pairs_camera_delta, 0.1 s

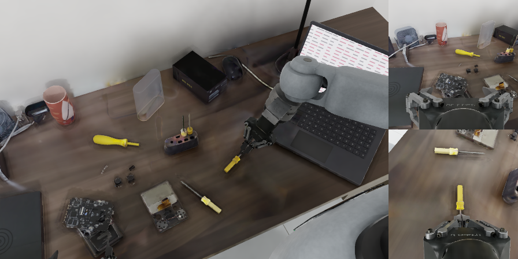R 131 68 1075, -40 61 68, -74 -66 16, 3. L -229 239 794, -14 -36 92, 98 -15 9, 102. Camera 971, 0 -53 -85

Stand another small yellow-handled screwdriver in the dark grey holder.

R: position x=-1 y=-13 z=-16 rotation rx=+0.2 ry=-0.2 rz=+0.1 grip=-3
